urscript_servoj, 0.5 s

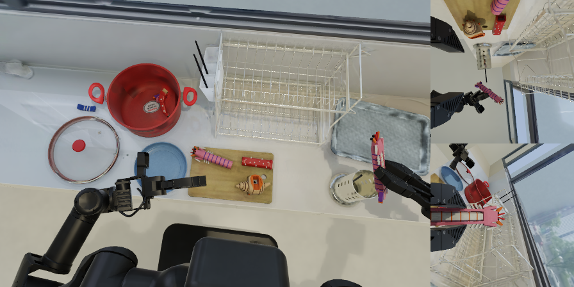R joints 30 -45 -64 -118 -63 60 69, 353 -383 303, 54 81 -21, 70 -58 -43, 29. L joints 29 45 12 -124 120 57 -11, 277 84 189, 24 -97 -2, -10 -4 99, 70. Camera 147 35 1019, 29 4 -96, 13 -99 0
servoj([0.5220, -0.7776, -1.1203, -2.0601, -1.0975, 1.0465, 1.1976]) # right
rq_move(187) # right
servoj([0.5036, 0.7839, 0.2073, -2.1575, 2.0916, 0.9936, -0.1945]) # left
rq_move(89) # left

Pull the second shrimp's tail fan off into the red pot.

servoj([0.4032, -0.6158, -0.9847, -2.2560, -1.5202, 1.2507, 0.8523]) # right
rq_move(255) # right
servoj([0.5654, 0.7366, 0.1634, -2.1993, 2.1043, 0.9734, -0.1717]) # left
